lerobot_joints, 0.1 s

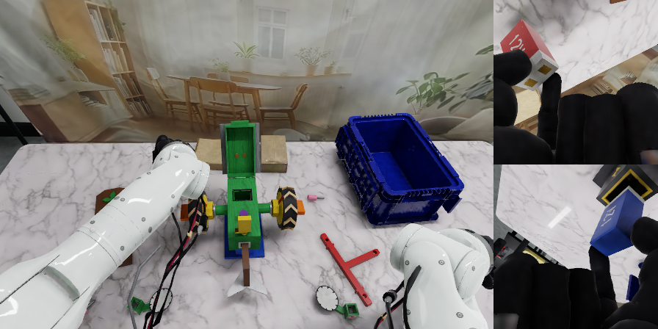R joints -98 -87 98 -116 -128 31 70, 344 -426 133, 17 2 -99, -12 99 0, 34, tips -20 -134 199, -8 -173 193, -30 -137 94, -13 -136 82, 2 -128 80. L joints 47 -78 -42 -58 85 28 -42, 630 171 97, 0 4 -100, 88 47 2, 22, tips -30 151 185, -20 170 179, -29 139 86, -18 136 76, 1 130 70. Camera 86 -10 715, 68 0 -73, -1 -100 0
{"right_j1.pos": -98.2, "right_j2.pos": -86.5, "right_j3.pos": 98.4, "right_j4.pos": -116.1, "right_j5.pos": -127.6, "right_j6.pos": 31.4, "right_j7.pos": 70.3, "right_grip.pos": 37, "right_thumb_x.pos": -19.6, "right_thumb_y.pos": -134.0, "right_thumb_z.pos": 198.9, "right_index_x.pos": -7.6, "right_index_y.pos": -172.6, "right_index_z.pos": 193.2, "right_middle_x.pos": -29.6, "right_middle_y.pos": -137.4, "right_middle_z.pos": 94.5, "right_ring_x.pos": -13.3, "right_ring_y.pos": -136.4, "right_ring_z.pos": 82.4, "right_little_x.pos": 1.9, "right_little_y.pos": -128.4, "right_little_z.pos": 80.1, "left_j1.pos": 47.2, "left_j2.pos": -78.0, "left_j3.pos": -42.4, "left_j4.pos": -58.1, "left_j5.pos": 84.7, "left_j6.pos": 28.0, "left_j7.pos": -42.0, "left_grip.pos": 23, "left_thumb_x.pos": -30.5, "left_thumb_y.pos": 150.8, "left_thumb_z.pos": 184.8, "left_index_x.pos": -20.3, "left_index_y.pos": 170.5, "left_index_z.pos": 179.4, "left_middle_x.pos": -29.0, "left_middle_y.pos": 139.0, "left_middle_z.pos": 85.6, "left_ring_x.pos": -17.9, "left_ring_y.pos": 135.9, "left_ring_z.pos": 75.7, "left_little_x.pos": 0.9, "left_little_y.pos": 130.2, "left_little_z.pos": 69.6}

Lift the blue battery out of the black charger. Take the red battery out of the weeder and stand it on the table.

{"right_j1.pos": -98.2, "right_j2.pos": -86.5, "right_j3.pos": 98.4, "right_j4.pos": -116.1, "right_j5.pos": -127.6, "right_j6.pos": 31.4, "right_j7.pos": 70.3, "right_grip.pos": 28, "right_thumb_x.pos": -19.7, "right_thumb_y.pos": -133.9, "right_thumb_z.pos": 199.0, "right_index_x.pos": -7.7, "right_index_y.pos": -172.7, "right_index_z.pos": 193.2, "right_middle_x.pos": -29.6, "right_middle_y.pos": -137.4, "right_middle_z.pos": 94.4, "right_ring_x.pos": -13.4, "right_ring_y.pos": -136.4, "right_ring_z.pos": 82.4, "right_little_x.pos": 1.9, "right_little_y.pos": -128.5, "right_little_z.pos": 80.0, "left_j1.pos": 47.5, "left_j2.pos": -78.9, "left_j3.pos": -43.0, "left_j4.pos": -55.1, "left_j5.pos": 83.9, "left_j6.pos": 28.2, "left_j7.pos": -39.8, "left_grip.pos": 13, "left_thumb_x.pos": -30.8, "left_thumb_y.pos": 150.7, "left_thumb_z.pos": 184.8, "left_index_x.pos": -20.5, "left_index_y.pos": 170.8, "left_index_z.pos": 179.6, "left_middle_x.pos": -29.0, "left_middle_y.pos": 139.0, "left_middle_z.pos": 85.6, "left_ring_x.pos": -17.9, "left_ring_y.pos": 135.9, "left_ring_z.pos": 75.7, "left_little_x.pos": 0.9, "left_little_y.pos": 130.2, "left_little_z.pos": 69.6}
